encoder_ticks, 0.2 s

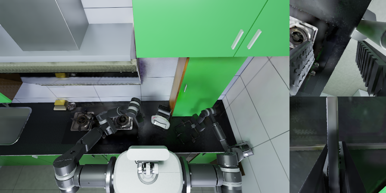R joints -70 51 71 -95 42 101 -97, 468 -459 53, 0 -1 -100, 91 42 0, 5. L joints -144 -106 153 -109 -60 132 -39, 366 67 403, 0 1 -100, -91 -42 0, 45. Camera -94 2 1419, 56 1 -83, 0 -100 -2
1246,2633,2857,969,2525,3193,946,5,408,847,3786,810,1360,3548,1605,45

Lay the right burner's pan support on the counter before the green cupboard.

1242,2635,2856,977,2524,3183,940,0,408,847,3786,810,1360,3548,1605,45
